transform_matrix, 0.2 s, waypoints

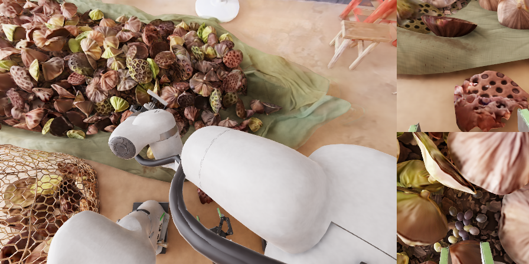R 478 298 185, 68 10 -73, -35 -82 -44, 31. L 34 35 93, 87 28 -41, 31 -95 0, 88. Camera 172 76 779, 32 0 -95, 0 -100 0
right matrix: 0.642 -0.353 0.681 0.478 -0.557 -0.825 0.097 0.298 0.527 -0.442 -0.726 0.185; gripper: 0.031
left matrix: 0.388 0.306 0.870 0.034 0.120 -0.952 0.281 0.035 0.914 -0.005 -0.406 0.093; gripper: 0.088

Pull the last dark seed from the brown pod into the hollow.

right matrix: 0.638 -0.350 0.686 0.476 -0.557 -0.825 0.097 0.297 0.532 -0.444 -0.722 0.187; gripper: 0.072
left matrix: 0.387 0.305 0.870 0.034 0.120 -0.952 0.281 0.035 0.914 -0.004 -0.406 0.093
